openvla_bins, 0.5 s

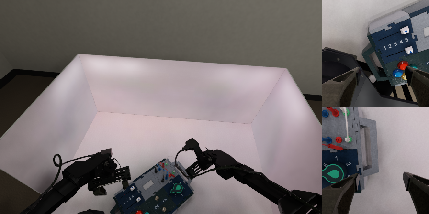R 161 283 773, -17 51 84, 81 -42 41, 68. L -182 327 664, 5 76 65, 96 -21 18, 68. Camera 927, 2 -68 -74

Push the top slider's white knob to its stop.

done
